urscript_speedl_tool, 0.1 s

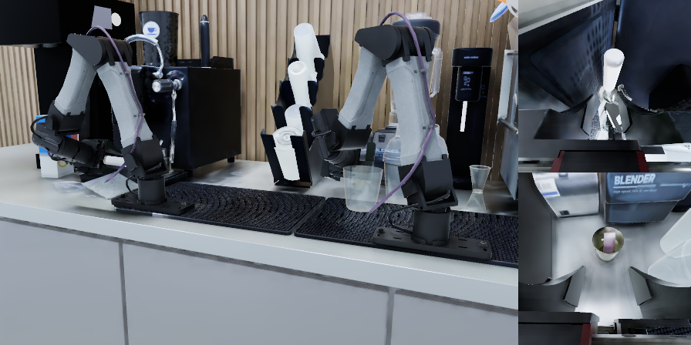R 261 262 1187, 51 35 79, 85 -3 -53, 86. L -427 244 1310, 41 40 82, 13 -92 38, 47. Camera 306, 0 21 98, 100 0 0

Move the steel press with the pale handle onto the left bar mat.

speedl(in_tool([0.014, 0.023, 0.102, -0.04, 0.01, 0.03]), a=5) # right
rq_move(0) # right
speedl(in_tool([0.010, 0.025, 0.067, 0.00, 0.00, 0.00]), a=5) # left
rq_move(121) # left
